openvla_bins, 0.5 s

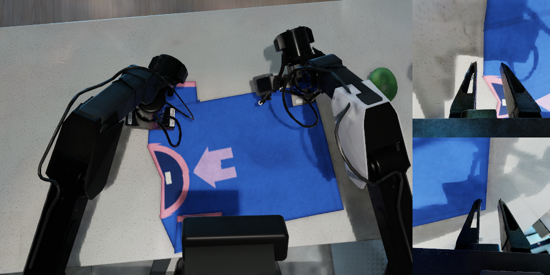R 216 -130 1046, 11 -9 99, -15 -99 -8, 23. L -127 -25 1024, -11 24 96, 99 5 10, 29. Camera 1014, 0 -25 -97

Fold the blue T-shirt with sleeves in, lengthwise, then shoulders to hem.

128 130 137 128 128 128 0 127 129 137 129 128 126 0
